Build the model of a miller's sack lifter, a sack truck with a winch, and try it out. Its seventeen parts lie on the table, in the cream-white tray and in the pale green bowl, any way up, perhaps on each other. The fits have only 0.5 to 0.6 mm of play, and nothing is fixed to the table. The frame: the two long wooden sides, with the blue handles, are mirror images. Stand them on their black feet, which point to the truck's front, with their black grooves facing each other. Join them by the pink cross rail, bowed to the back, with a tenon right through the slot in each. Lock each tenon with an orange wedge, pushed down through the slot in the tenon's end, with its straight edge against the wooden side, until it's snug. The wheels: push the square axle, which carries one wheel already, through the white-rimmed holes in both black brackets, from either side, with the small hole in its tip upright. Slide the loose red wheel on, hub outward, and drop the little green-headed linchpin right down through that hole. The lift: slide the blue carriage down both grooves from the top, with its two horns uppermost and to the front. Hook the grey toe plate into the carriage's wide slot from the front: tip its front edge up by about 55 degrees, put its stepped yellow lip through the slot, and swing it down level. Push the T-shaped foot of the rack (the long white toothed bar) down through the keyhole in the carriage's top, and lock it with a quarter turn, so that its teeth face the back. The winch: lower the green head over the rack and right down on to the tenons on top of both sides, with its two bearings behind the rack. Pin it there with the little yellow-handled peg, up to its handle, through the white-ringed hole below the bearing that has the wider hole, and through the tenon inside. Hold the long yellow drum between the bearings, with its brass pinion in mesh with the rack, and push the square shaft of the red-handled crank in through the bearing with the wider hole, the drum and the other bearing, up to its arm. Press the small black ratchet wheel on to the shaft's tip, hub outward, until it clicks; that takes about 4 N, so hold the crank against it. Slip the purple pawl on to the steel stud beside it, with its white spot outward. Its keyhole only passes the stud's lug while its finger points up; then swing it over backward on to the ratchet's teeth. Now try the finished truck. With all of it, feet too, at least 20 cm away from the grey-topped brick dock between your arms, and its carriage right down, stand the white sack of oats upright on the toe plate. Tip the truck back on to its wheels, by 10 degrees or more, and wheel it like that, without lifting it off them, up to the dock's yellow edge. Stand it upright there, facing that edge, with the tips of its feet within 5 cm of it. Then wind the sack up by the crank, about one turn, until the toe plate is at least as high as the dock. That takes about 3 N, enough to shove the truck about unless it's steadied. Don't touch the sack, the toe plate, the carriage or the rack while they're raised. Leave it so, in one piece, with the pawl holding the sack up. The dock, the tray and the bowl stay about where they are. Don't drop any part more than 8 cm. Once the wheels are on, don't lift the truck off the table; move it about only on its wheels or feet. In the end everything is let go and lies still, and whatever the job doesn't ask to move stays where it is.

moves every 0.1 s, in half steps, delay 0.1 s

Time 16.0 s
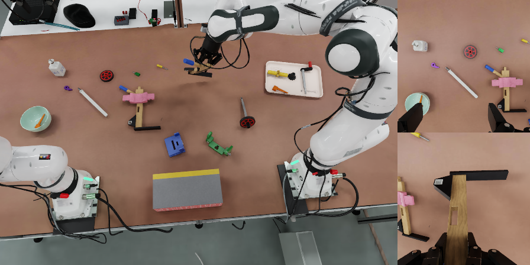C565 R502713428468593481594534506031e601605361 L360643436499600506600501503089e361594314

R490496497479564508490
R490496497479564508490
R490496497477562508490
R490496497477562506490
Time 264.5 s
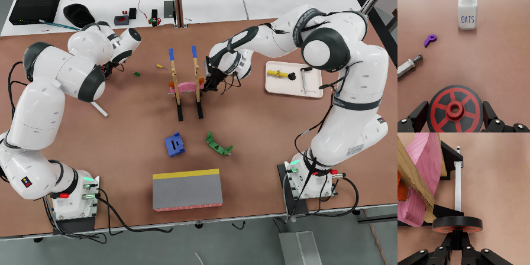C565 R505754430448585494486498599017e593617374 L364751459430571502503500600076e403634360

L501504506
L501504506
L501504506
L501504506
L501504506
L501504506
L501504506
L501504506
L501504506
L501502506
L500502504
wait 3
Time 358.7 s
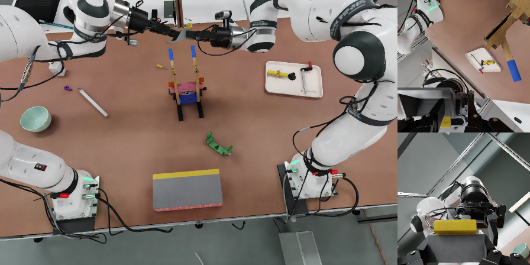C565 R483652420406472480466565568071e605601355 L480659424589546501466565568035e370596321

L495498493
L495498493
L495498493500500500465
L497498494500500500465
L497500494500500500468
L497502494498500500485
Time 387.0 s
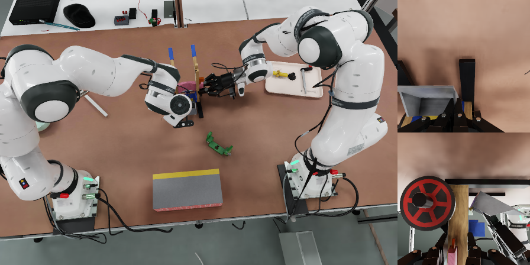C565 R497740420405526484516500401031e595619378 L477752401494586550401500487003e404614335

R500506500 L499506506528496504497
R502506500 L499506506528496504497
R502506500 L499506506530496505497
R502506500 L501506506530494505497
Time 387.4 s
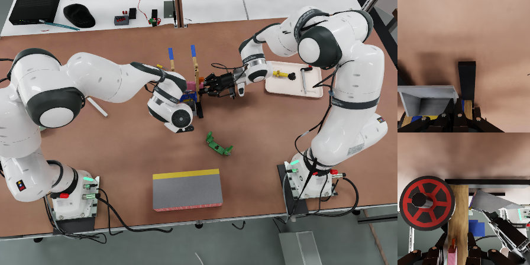C565 R497740419405526484517500401031e595619378 L477753401492579561401500487003e407615333

R502506502 L501508506530494505497
R504506502 L503508506530494505497
R504506504 L503510508530496503497
R504506504 L503510508530496503497
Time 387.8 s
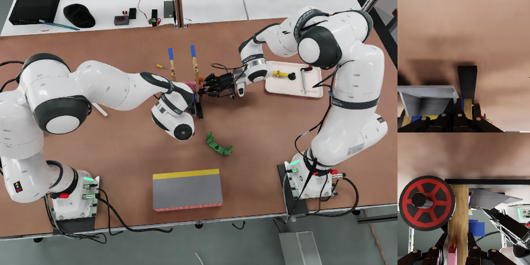C565 R497740419405526484517499401031e595619378 L477755401490570571401499487003e412617330

R504506504 L503510508528496502497
R504506504 L503510508528496502497
R504506504 L503508506522496502497
R504506504 L504506504514496501497
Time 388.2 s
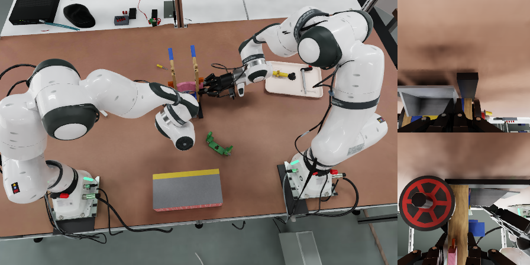C565 R497740419405526484517499401031e595619378 L477756402489560579401499487003e416620328

R504506504 L504504504508496501497
R504506504 L504502502
R504506504 L504502502
R504506504 L504502502
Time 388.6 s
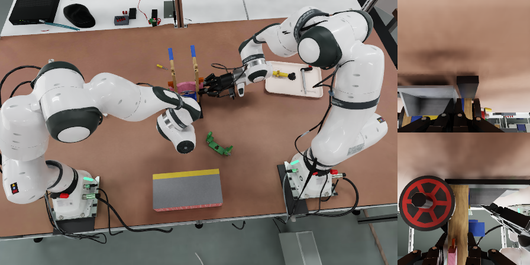C565 R497740419405526484517499401031e595619378 L477756402489558581401499487003e417622328

R504506504 L504502502
R504506504 L504502502
R504506504 L504500502
R504506504 L504500502
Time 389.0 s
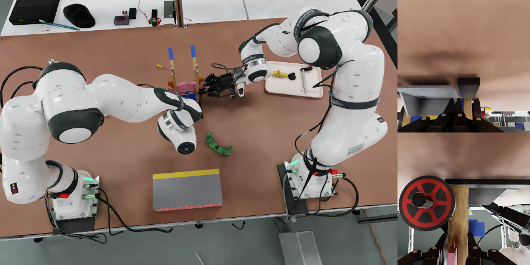C565 R497740419405526484517499401031e595619378 L477757402488556582401499486003e418623327

R504506504
R504506504
R504506504
R502504502 L500500500
R500500500 L496500498
R500500502500500500515 L496500498498500500514
R500500500500500500515 L496500498498500500509
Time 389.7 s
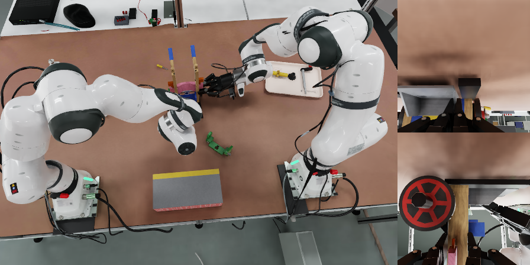C565 R497740419405526484517499401031e595619378 L477757402488556582401500486003e418623327

R500500502500500500515 L496500498498500500509
R500498502500500500511 L496500496
R495488510 L497502494
R495488510 L497502492
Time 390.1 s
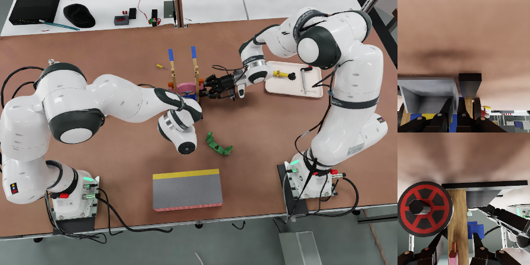C565 R497741418405526483517497401046e595620379 L477756402488556582401500485012e418623327

R495488510 L497500494
R495488510 L495500493
R495488510 L494500495
R495488508 L494498495
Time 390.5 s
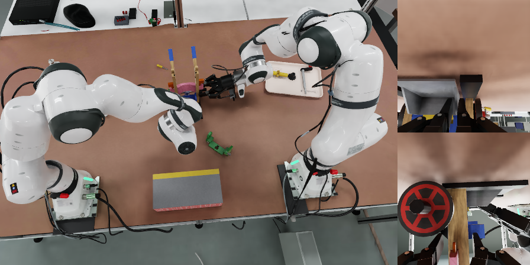C565 R497741419405526483516498401046e595620379 L477757402488556582401500486012e418623327

R498492504 L494498495
R500494500 L494498495
R500496498 L496498498
R500496496 L496496498
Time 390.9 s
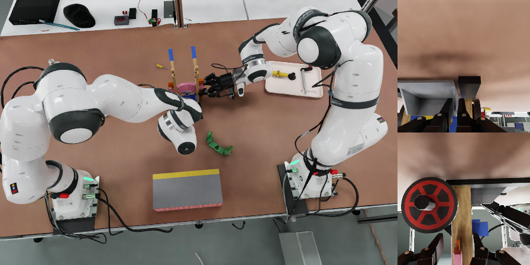C565 R497740420405525484516499401046e595620379 L477757402488556582401500485012e418623327

R500496496 L498496498
R514492499 L501486486
R528490502 L504478474
R544486504 L506466458
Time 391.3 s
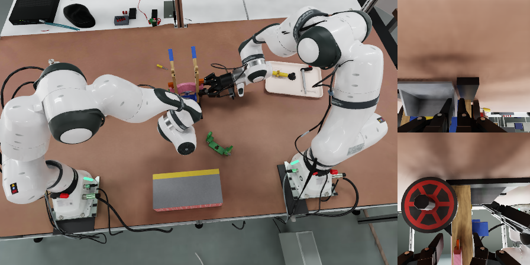C565 R497740420405526484517499401046e595620379 L477757401488557581401500485012e418622327

R558482505 L507456448
R574476507 L495444441495496506500
R582470503 L484436436491490509500
R599454499 L448432451481480512537
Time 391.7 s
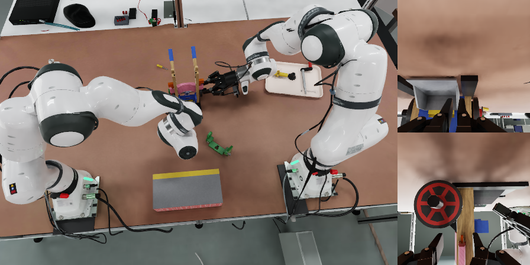C565 R503739422405527484517500401046e598618378 L478753393486559580401499484012e416619324

R609442494 L414430468475474514537
R609434490 L382436491469470511534
R606428487 L363444510465468509520
R586434484 L352452521461466505507
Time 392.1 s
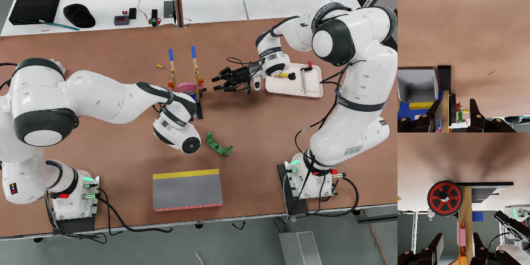C565 R518734424405528484517501401046e605613376 L467745387472568568405490471045e408611322

R568444480 L349460525460466498500
R542460480 L349466527461468490500
R524474480 L349470527463470487500
R512484481496498504500 L349472531468470481500
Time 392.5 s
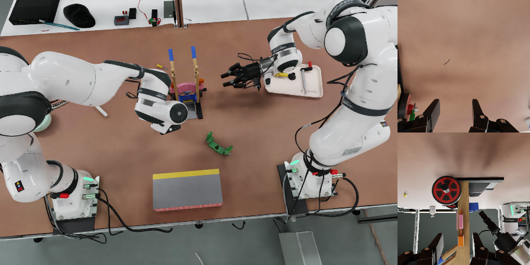C565 R527727424405528485516501401046e610608371 L445740390461580546412482456048e393603323

R508488483495498506500 L348474533472470477500
R507488487495498506500 L348476533478472474500
R507490491 L348478535482472472500
R507492495 L350480535488472473500
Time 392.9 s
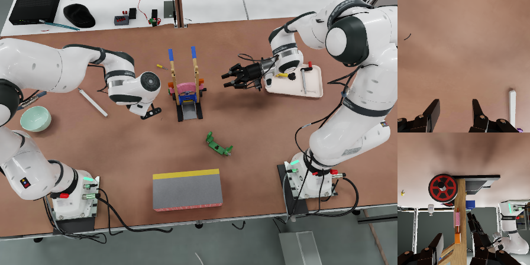C565 R527726422405526484517500401046e610608370 L423737396464590526419483444048e379598322

R502494498 L352482535493472471500
R500496498 L354484537499472472500
L354486539502472472500
L354490541504478478500
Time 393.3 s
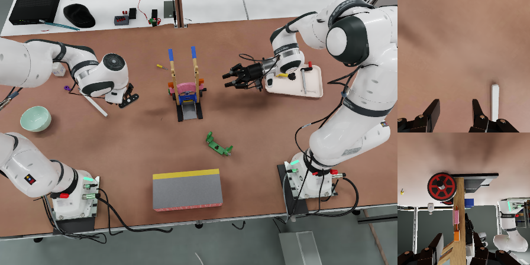C565 R528726422405525483517499401046e610608370 L400736402474595517426492433048e367595318

L354492543505484484500
L355498545505492490500
L355502549504496496500
L355512553
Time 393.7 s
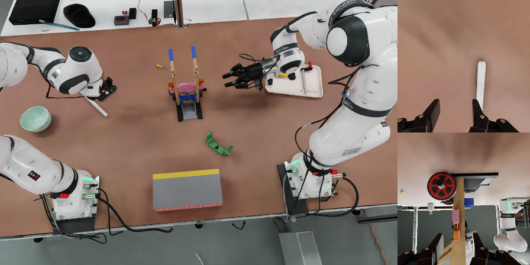C565 R528725422405525483517499401046e610607369 L378736408481597516433500426048e360594316

L352520557
L364542558502504504500
L372564559499504506500
L407576554499504508500
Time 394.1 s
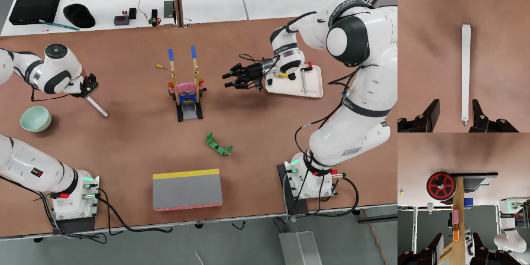C565 R528725422405525483517499402046e610607369 L359738414484597518434503425048e358595319

L435584548497504508500
L464564541497504508500
L477542532497502508500
L481522528497502506500
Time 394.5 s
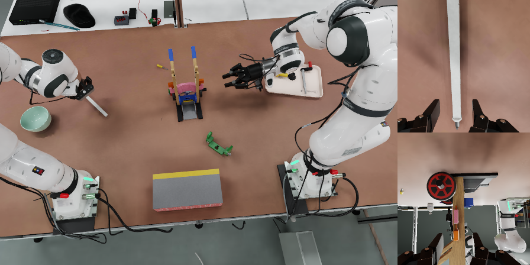C565 R528725422405525483517499401046e610607369 L351748417483597518433502426048e361598330

L486508525
L488502521
L490502519
L491504515
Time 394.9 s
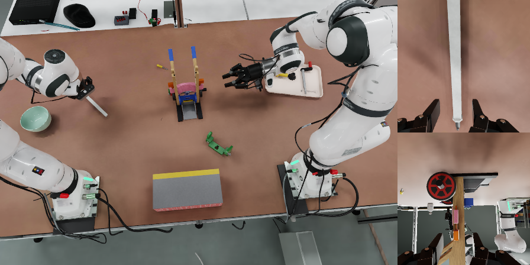C565 R528725422405525483517499401046e610607369 L350749419482597518433501426048e362599334

L491508509
L492508503
L494506499
hold
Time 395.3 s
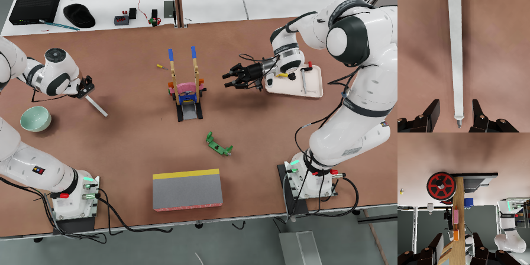C565 R528725422405525483517499401046e610607369 L349750421481597517433500426048e362600335

hold
L500496498
L502496498
L502496498
L502496498
L502496498
L502496498
L502496498
L502496498
L500496498
L500496498
L500496498
L500496498
L500496496
L500498496
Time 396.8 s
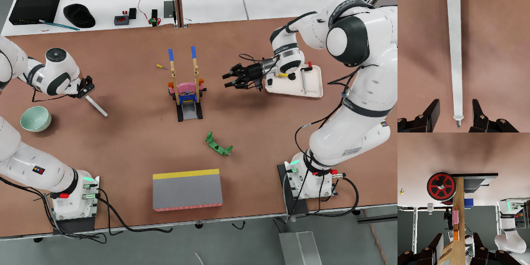C565 R528726422405525483517499401046e610607369 L349750421481597517433500426048e362600336

L500498496
L500500496
L500502496
L500502496
L498520498
L496532502502500498500
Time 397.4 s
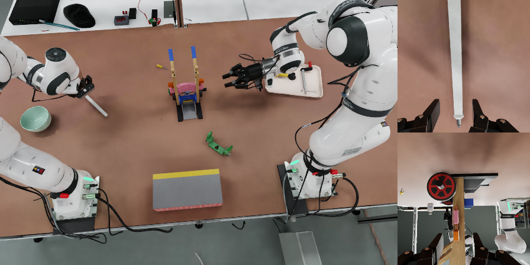C565 R528726422405525483517499401046e610607369 L349750421481597517433500426048e362600336

L493536505
L491544511
L489548513
L491548515
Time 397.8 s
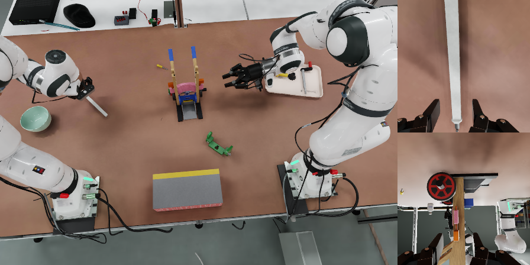C565 R528726422405525483517499401046e610607369 L348752420482597517433500426048e363601337

L490544517
L490540519
L490538523
L490538525
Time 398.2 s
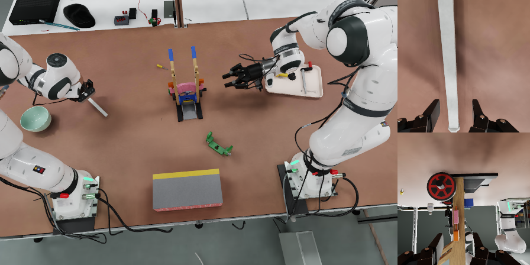C565 R528726422405525483517499401046e610607369 L348756419482597517433500426048e364602340

L492536525
L492530525
L494526524
L494522524
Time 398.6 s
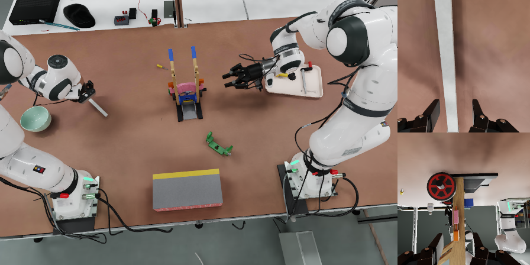C565 R528726422405525483517499401046e610607369 L347758420482597517432500426048e364604343

L496520522
L496520522
L496520518
L497516512
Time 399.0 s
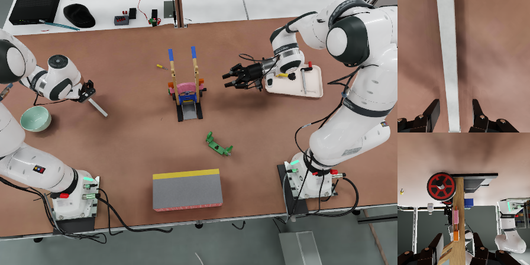C565 R528726422405525483517499401046e610607369 L347759421482597518432501426048e365605345

L499510506
L502504502
L504496500
L502494498
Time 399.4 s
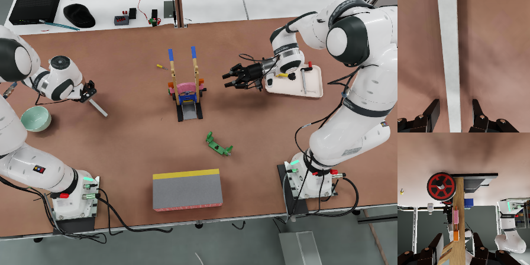C565 R528726422405525483517499401046e610607369 L346761423481597518433501426048e366607348

L502492496
L500494496
L500494496
L500494496
L500494496
L502494496
L502494496
L502494496
L501496494
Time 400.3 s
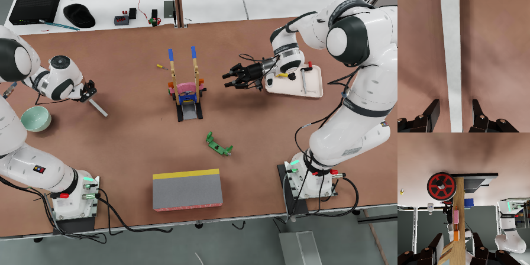C565 R528726422405525483517499401046e610607369 L347761423482597518433501426048e366607348

L501498492
L501500492
L501500492
L499500494
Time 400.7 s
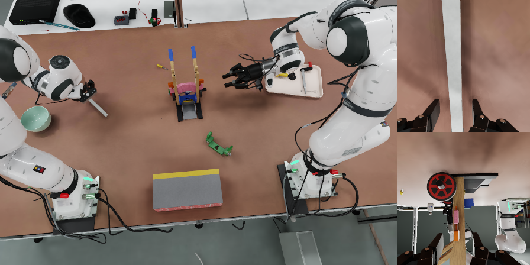C565 R528726422405525483517499401046e610607369 L347761423482597518433501426048e366606347

hold
hold
L498500500500502500460
L498500502502502500460
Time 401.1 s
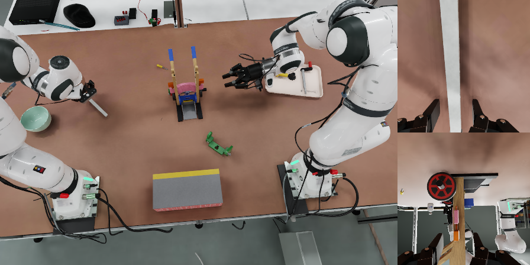C565 R528726422405525483517499401046e610607369 L347761422482597518433501426047e365606347

L498500502502502500460
L500500502502502500472
L498500502502502500484
L500500502502502500484
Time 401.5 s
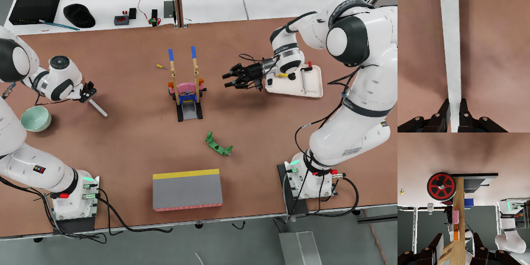C565 R528726422405525483517499401046e610607369 L347761422482597518433501426016e365606347

L500500502502502500484
hold
hold
hold
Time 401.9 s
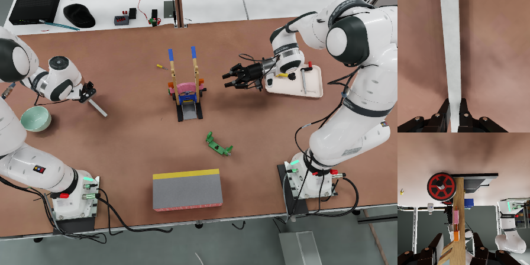C565 R528726422405525483517499401046e610607370 L346760422482597519433502426016e365606347

hold
hold
hold
hold
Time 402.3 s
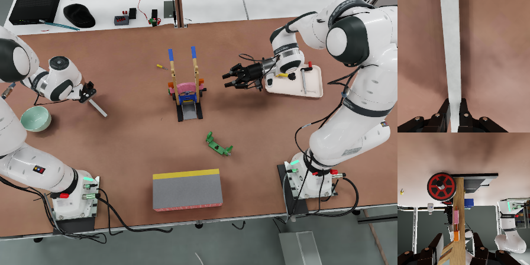C565 R528726422405525483517499401046e610607370 L347760422482597519432502427016e366606346

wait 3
L498492500
L498484500
L498466500
L500448500
L498438498
L499434494
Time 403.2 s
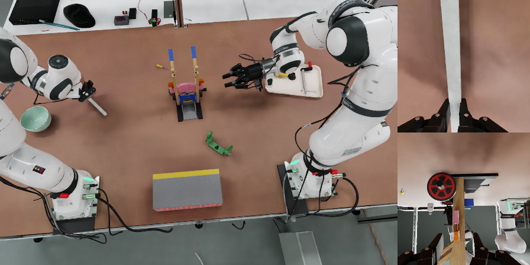C565 R528726422405525483517499401046e610607370 L347758423482596520433502426016e365605345

L501450490
L503468488
L503484488
L501492490
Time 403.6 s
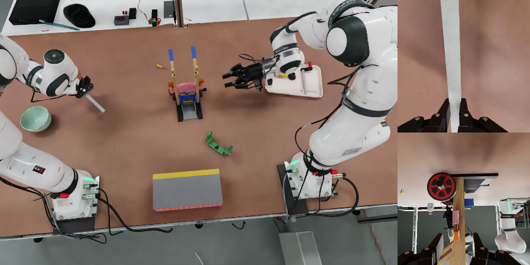C565 R528726422405525483517499401046e610607370 L347751424482596520433503426016e363602339

L501494492
L501494494
L501492494
L500492496
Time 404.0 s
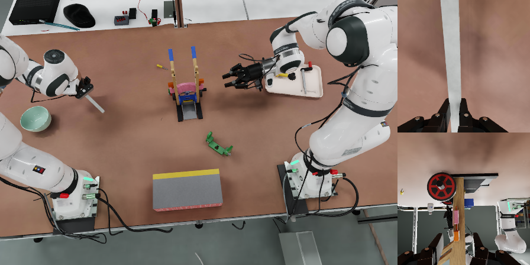C565 R528726422405525483517499401046e610607370 L347751423482596519432502426016e363601338

L498494498
hold
hold
hold
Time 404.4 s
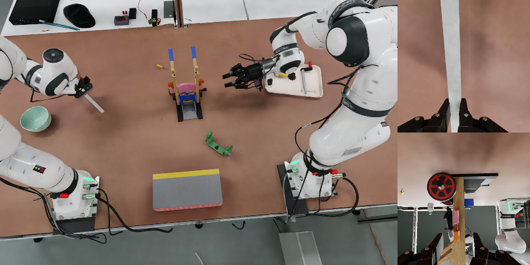C565 R528726422405525483517499401046e610607370 L346750423482596519432502427016e362601337

L502504500
L504502500
hold
hold
hold
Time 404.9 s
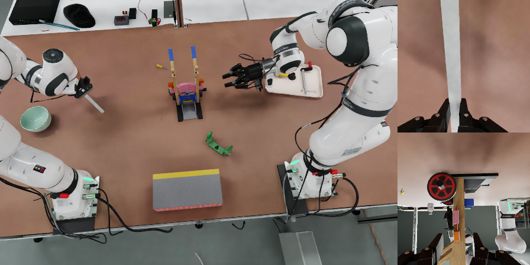C565 R528726422405525483517499401046e610607370 L347750422482597519432502426016e362601337

hold
L529500491497492492490
L558496481493486485490
L596492464490478477490
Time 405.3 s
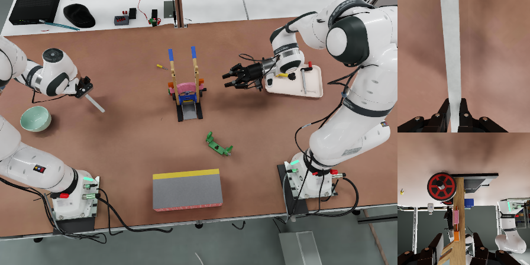C565 R528726422405525483517499401046e610607370 L348751422484597518434503425016e362600336

L617484454490472473490
L627478447491468469490
L627474445489466469490
L626474443489466467490
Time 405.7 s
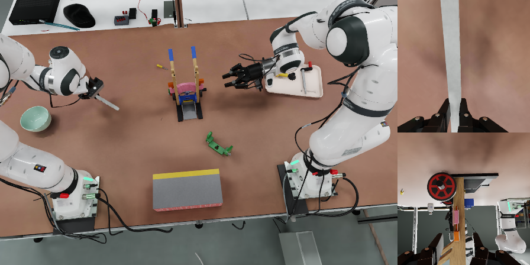C565 R528726422405525483517499401046e610607370 L367750416496599510447507415016e364599332

L625476445489466467490
L627478447489466469490
L629480447489466469490
L633480450489464469490
